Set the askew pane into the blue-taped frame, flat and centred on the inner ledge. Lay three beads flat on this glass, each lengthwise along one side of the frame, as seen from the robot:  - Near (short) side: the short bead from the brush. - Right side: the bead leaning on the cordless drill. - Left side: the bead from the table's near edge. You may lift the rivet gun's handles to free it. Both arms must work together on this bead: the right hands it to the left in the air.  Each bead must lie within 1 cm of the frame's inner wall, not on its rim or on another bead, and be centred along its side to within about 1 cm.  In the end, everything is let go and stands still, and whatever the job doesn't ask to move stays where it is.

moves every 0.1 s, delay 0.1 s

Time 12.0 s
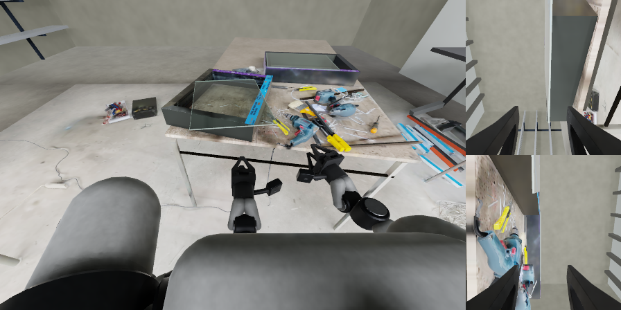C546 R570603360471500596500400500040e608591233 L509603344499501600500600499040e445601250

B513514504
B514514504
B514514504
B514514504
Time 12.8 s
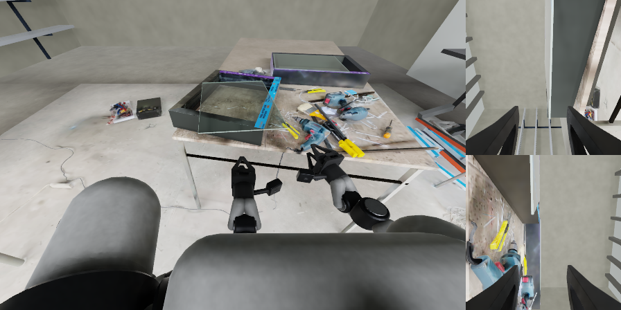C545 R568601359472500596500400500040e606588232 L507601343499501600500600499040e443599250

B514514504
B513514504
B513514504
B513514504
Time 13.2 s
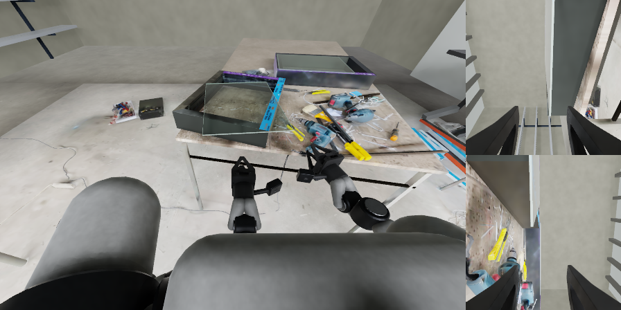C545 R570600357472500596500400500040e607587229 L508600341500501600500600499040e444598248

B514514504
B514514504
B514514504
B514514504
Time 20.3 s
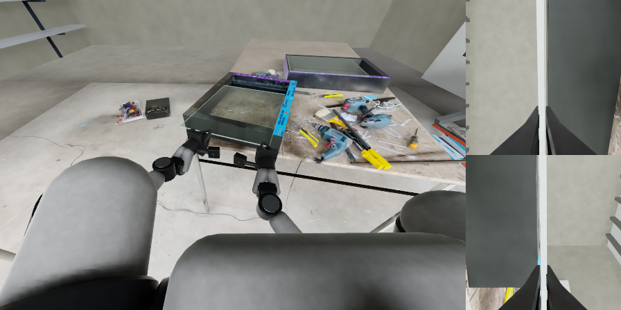C545 R529601369508500600502400500006e564609245 L477601388552501586499600500006e428585267

R500500500500500500496 L500500500500500500495 B500500500
R500500500500500500495 L500500500500500500494
R500500500500500500495 L500500500500500500494
hold
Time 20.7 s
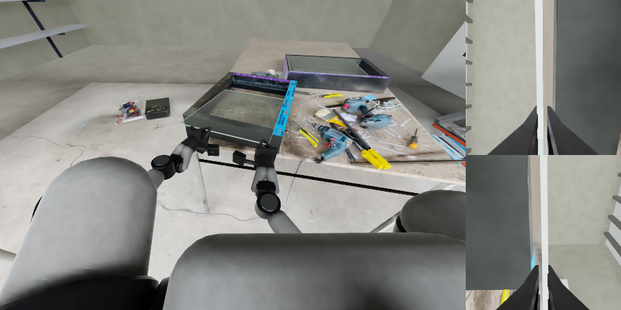C546 R529601369508500600502400500006e564609246 L477601389552501586499600500006e430586267

R501502499
R500500500495500501495 L500500500495499501494
R500498501490500502495 L499498500491499503494
R499497501488499503495 L500497500489499504495
R499495501489499503496 L499497500489500504495
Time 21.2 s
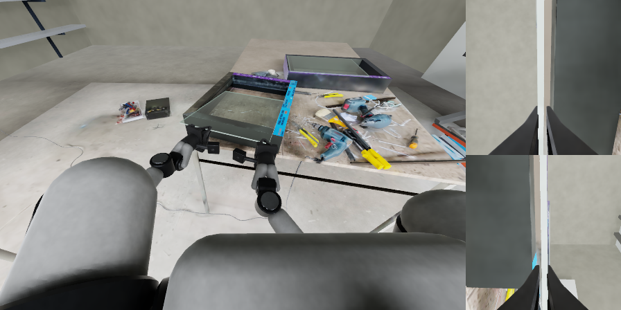C546 R529600369508510599505401510005e564608248 L477600389551510586497599490005e428584267

R503492513493500501497 L503493512493500503496
R506489525497500501497 L506489525496500501496
R512487534 L511487534
R514487537500500500497 L514487537
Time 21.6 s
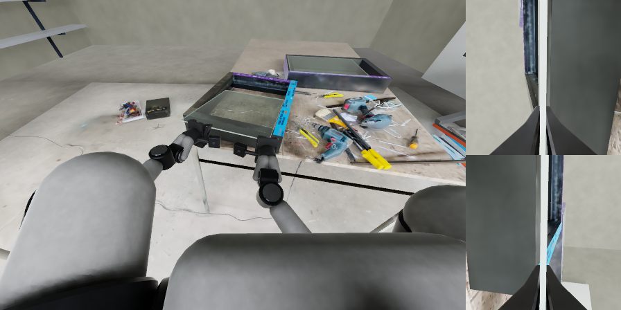C546 R531600376507519598506402518005e564608253 L479600396550519584494598482005e430582272

R512489529 L512488529
R511488529498500502514 L512487529498500501514
R513489532494500503507 L513489532494500503506
R512487529495501503500 L512486529495500503500
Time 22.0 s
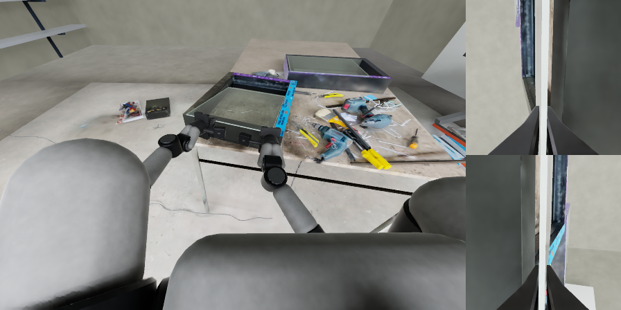C546 R535602388506528596507404527014e564606262 L483602407549526583492596474014e437580283

R510479525496501503504 L511479525495500503504
R507483523492500505500e502488527 L509482524491500504500
R508486523491500505507e503487527 L510486523489501504508
R509485522492501505500 L511485522491501504500
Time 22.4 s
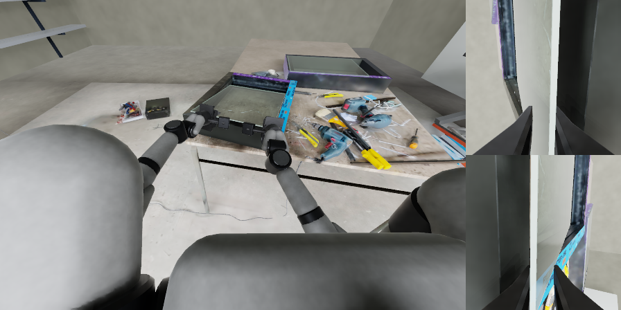C546 R538600396504541591512409540020e564603271 L485600416547540578487591461019e442574292

R509487520492501505507 L511487520492501504507
R507489518493501504505 L510490517493500503505
R505489513497501502500 L508489512496500502500
R502490510498500502500 L506490510497500501500
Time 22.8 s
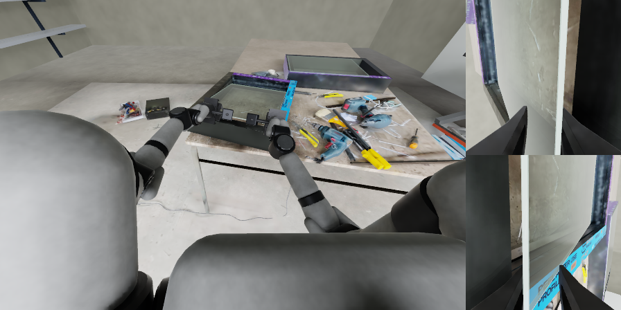C546 R541601402504552585517415550027e564599277 L488601421545552573483585450026e448568299

R501492509498499503500 L504492509498501501500
R502493509498500502500 L505493509498501501500
R501489507 L504489507
R500490506 L503490506500500500500
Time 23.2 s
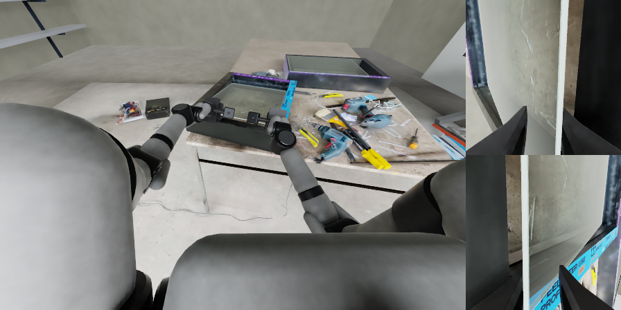C546 R541603403503557582518419555027e563598280 L488603423545556569481582446026e452565302

R501492505501500501500 L503492505
R501495505 L504495505500500501500
R501493505501500501500 L503493505
R500492504 L503492504
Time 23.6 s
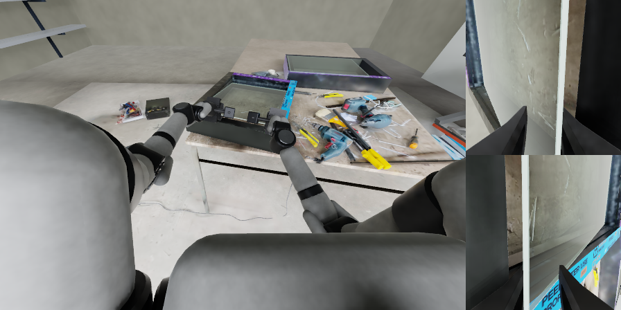C546 R542604404503557582519419556027e563598280 L489604424544558569480581444026e453563304

R500492503 L502492503
R500492503 L502491502
R500492503 L502491502
R500492503 L502492502
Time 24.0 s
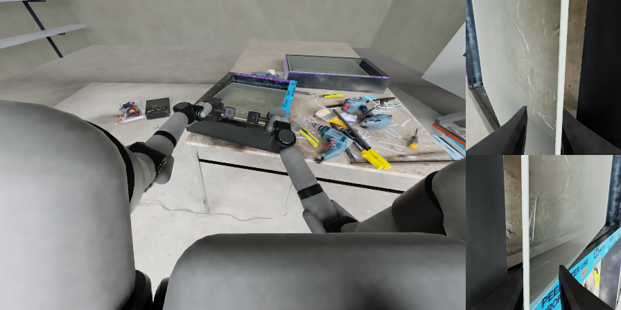C546 R542604404503557582519419556027e563598280 L489604424544558569480581445026e454563304

R500493502 L502493502
R499494502 L501494502
R499495501 L501495502
R499496501 L501496501
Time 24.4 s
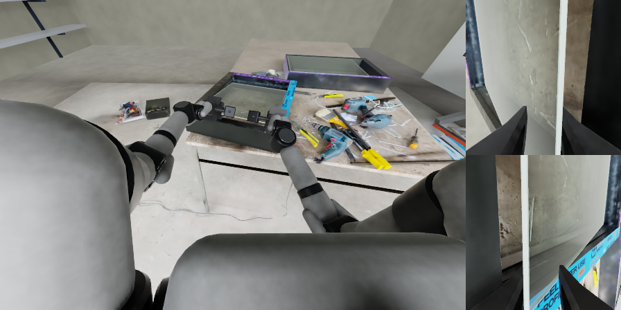C546 R542603405503557582519419555027e563597281 L489603424544558569480581445027e454563304

R500497500 L500498500
R500498500
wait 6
R500500497 L499500498
R501501495 L497501495
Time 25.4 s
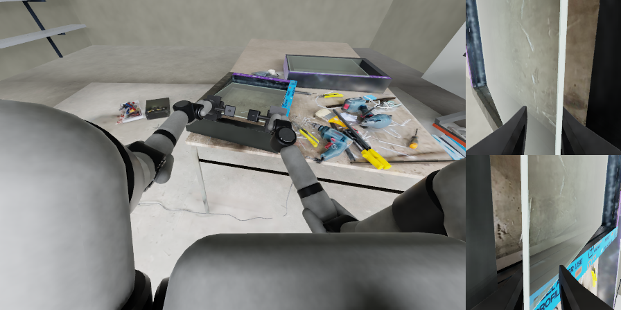C546 R542602405502556583519419555027e563597281 L489602424544557570480582446027e453563304

R501501492 L495502493
R501505490 L493504492
R501504490 L493505492
R502504491 L492504492
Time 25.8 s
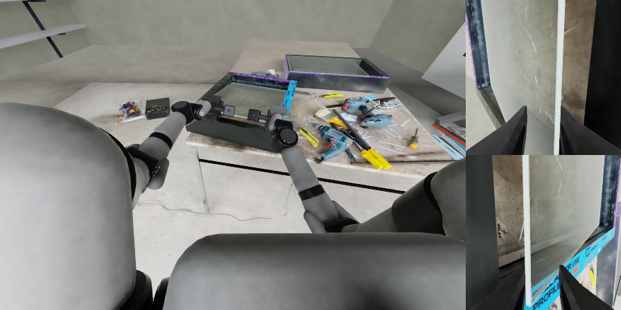C546 R541601403501556583520418554027e563598279 L489601422545556570481582447027e450565301

R502503492 L492503493
R503503492 L492504494
R503498488 L490499492
R503492484 L489493488
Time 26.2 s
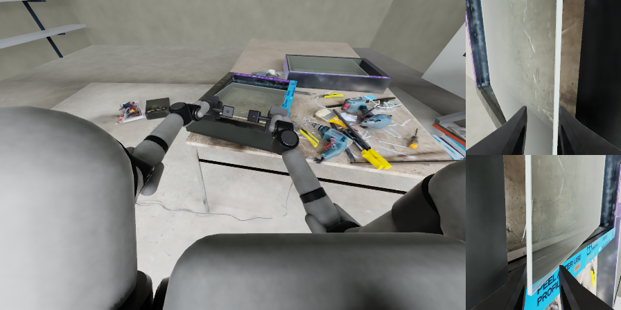C546 R541600400501556583519419555027e564599278 L488598420546554570482583448027e446566299

R502490483 L486494486
R501501481497500500500 L483505484496499502500
R502511486496500499500 L486518487495499502500
R503515492496501499500 L489521492495499503500
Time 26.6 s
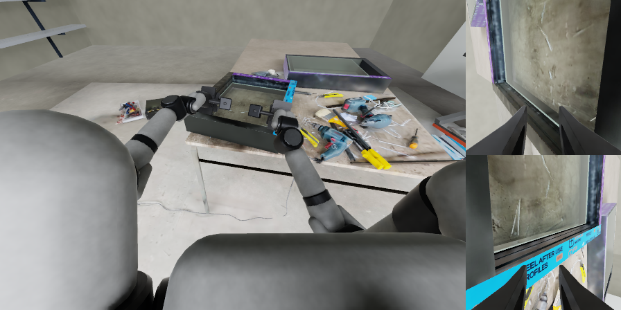C546 R541590396501551586519416550027e566600276 L485589417547552572482585450027e441566296

R501517495495501500500 L493518495496499502500
R502516495495501500500 L494517496496499502500
R502516495496501500500 L495517496496499502500
R502516496496501500500 L494518496496499502500
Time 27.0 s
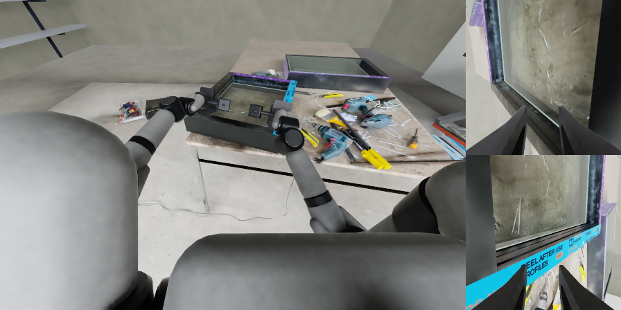C546 R541591395501552585520416551027e566600275 L485590416546552572482585450027e440567295

R501512496497501499500 L495515497496499502500
R501507498 L496509498497499501500
R500503499 L498503499
R501502500
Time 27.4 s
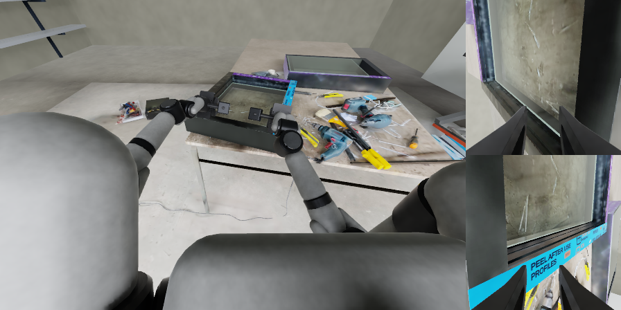C546 R541594395501554584519417553027e566600275 L484594416545555570481583447027e440567295

hold
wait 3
R500492500e500492500 L500492500e500492500
R500486500e500485500 L500484500e500485500
R500479500e500480500 L500478500e500479500
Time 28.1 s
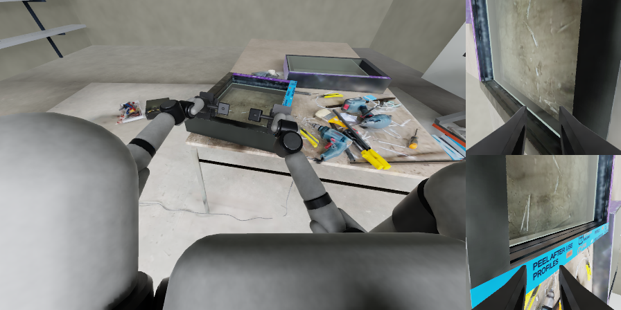C546 R542593394502555584519418554027e566599275 L484593415545556570481582446027e440566294

R500476500e500478500 L500476501e500477500
R500476500e500478500 L500476501e500477500
R500476500e500478500 L500476501e500477500
R500476500e500478500 L501476501e500478500
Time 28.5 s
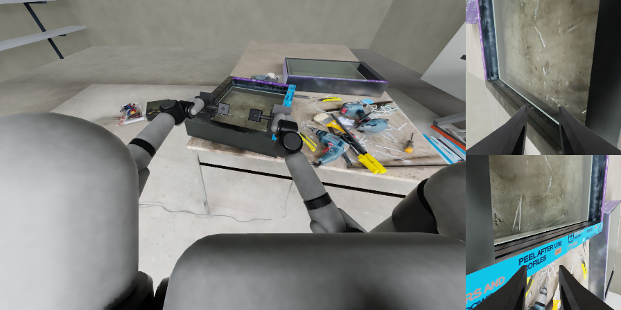C546 R541597393503555584520418553027e564603273 L484597415546556569480582447027e438570294

R500476500e500478500 L501476500e500477500
R500476500e500478500 L500476500e500477500
R500483500e500485500 L500484501e500484500
R500490500e500492500 L500489501e500491501
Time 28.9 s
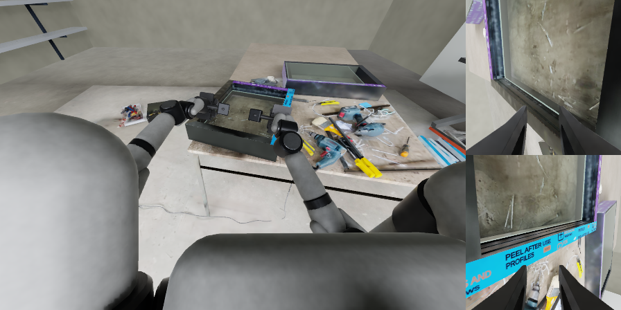C545 R547593397501555584519418554027e573600277 L489593417544556570482582446027e446567295

R500496500e500497500 L501495501e500497500
R500497500e500499500 L501497501e500499500
R500498500e500499500 L500497501e500499500
L500496501
L499496501
L500498500
hold
hold
L500498501
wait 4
R505498499497499500500 L501499496500502502500
R509498497495498500500 L503499492500503504500
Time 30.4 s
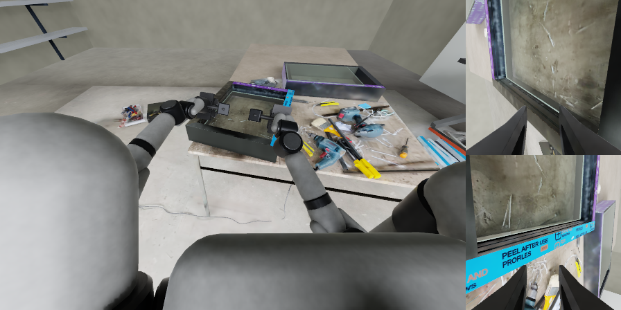C546 R543598394501558582519420556027e569602275 L485596415545556570480582447027e440569294

R518495494491497501500 L507500485499506507500
R522493493488495500500 L509502480497507508500
R528490492485494500500 L510503476497508510500
R530490490484493500500 L510502474497509511500
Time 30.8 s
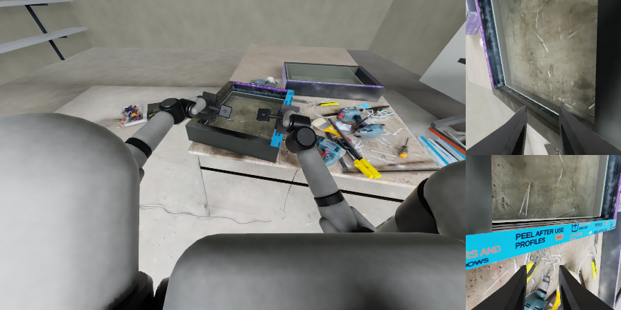C546 R551598391496571570517431570027e575599276 L488595409544562565468579447027e437567292

R533489489483493499500 L512503471496511512500
R532490489483492499500e536475511 L511503471496511512500
R531489489483493500500e540469511 L512500471497511512500
R535490489483493498500 L513499471497511513500
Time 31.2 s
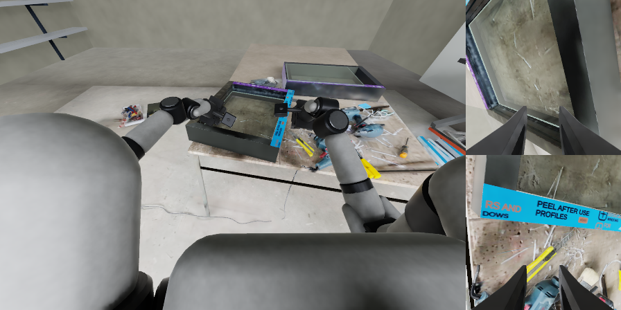C546 R564596386490586550510451586027e587591280 L493598398543572555449569449027e433564290

R535492488482493498500 L514500472497511513500
R532493487482493499500e553440505 L515500473497511513500
R535491485482495499500e551431503 L516500475497511513500
R536489484483495498500 L518499476497512513500
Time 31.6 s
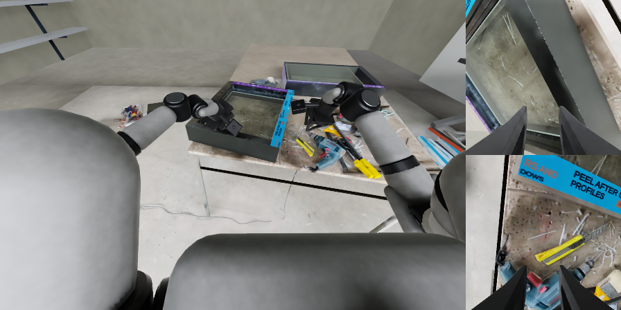C546 R575596379485596523500477597027e603573282 L499599387537581545430556456027e431560290

R534490484483494498500 L522499475497511512500
R529493482482493499500e519436502 L528499474498510511500
R535492474489496500505 L537500472498509509504
R542488469497499500505 L539501474498508508500
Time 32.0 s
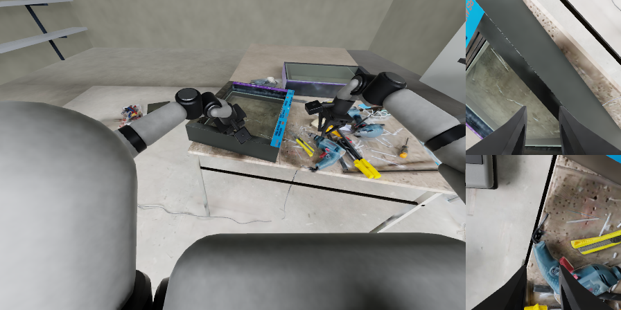C546 R587596371485599499493500600028e614552279 L509600376529588537417542464027e434558293

R542495460500500501500 L543500476498508508500
R536508452e523447454 L546500478498508508500
R534512447498500501500e514427456 L548499479498508508500
R535504447499501500500 L548500481498508508500
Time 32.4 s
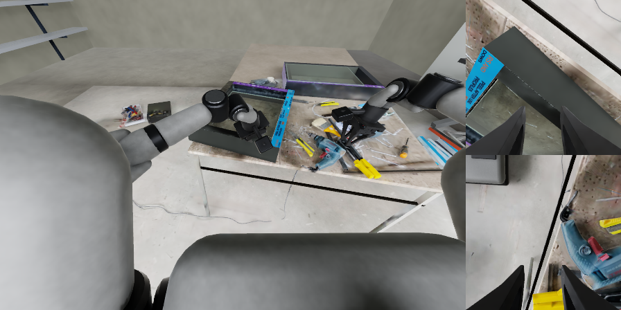C546 R601597353481598498493500600031e621534265 L527601367522592531409531472029e442559298

R535501449500501500500 L546501482499507508500
R532504446 L547501481499507507500
R530505447499501501500 L548501480498508507505e537485517
R527500451501500502500 L547501481498507508505e540479517
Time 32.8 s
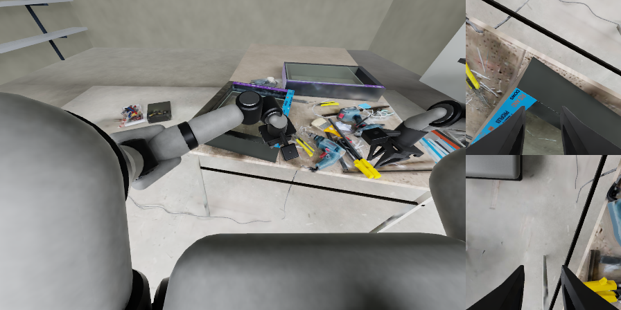C546 R614601331480598497494502600031e618509254 L544604360515595527404520481031e456558304

R528497454502500502500 L547498481498507508500
R531498454501501501500 L548497481498507507500
R531499455501501501500 L545501479498508507500
R529500455 L541502480498508507500e542477505
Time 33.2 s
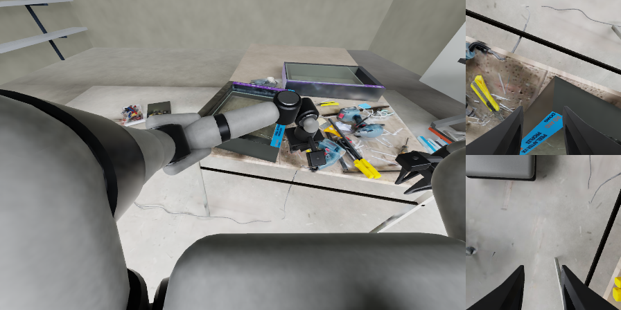C546 R625603312476597497495502600031e613499249 L562604354507597523401510489033e472552309

R524500461502501501500 L535500483499506506500e538472504
R520500468 L532496488500505504500
R515499478501500501500 L527496490499504502500
R511499482 L520500490498504502500
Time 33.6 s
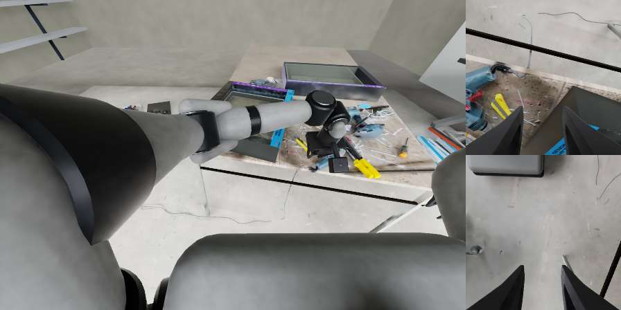C546 R634604297475597498496501600031e611497247 L574604349502598522400503495033e485546310

R505498492 L510501493e513486499
R501499497 L502501496e505487500
R499498502
R499498502
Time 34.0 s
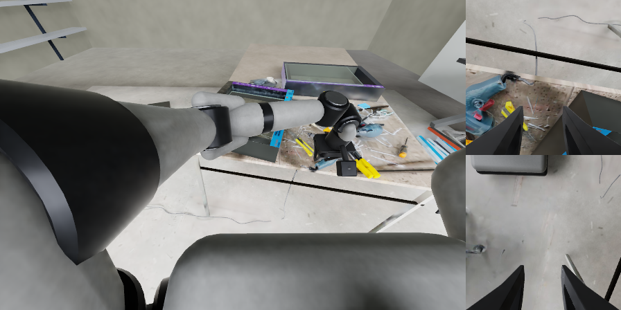C546 R635604295475597498496501600031e611497247 L576605347500598520400500498033e489544309

R499498502
R499498502
R500498502
hold
hold
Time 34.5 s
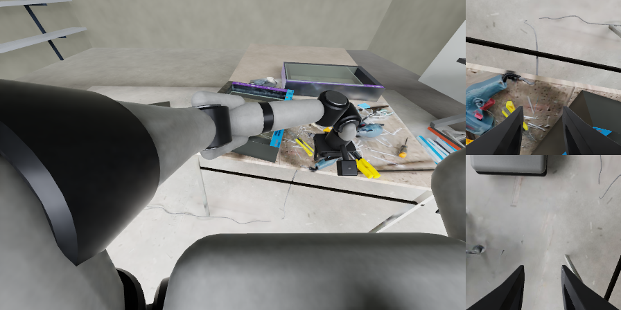C546 R635604295475597498496501600031e611497247 L576605347500598520400501498033e490544310

B504497499
B507493499
B511490500
B513488500
B514487500
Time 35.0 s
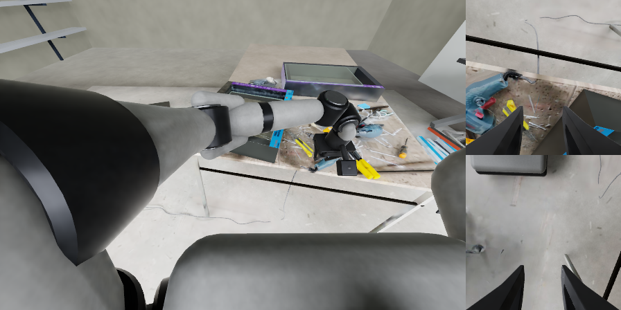C545 R633603296475597498496501600031e608495248 L574604348500598520400501498033e487542310

B514486500
B514486500
B514486500
B515486500
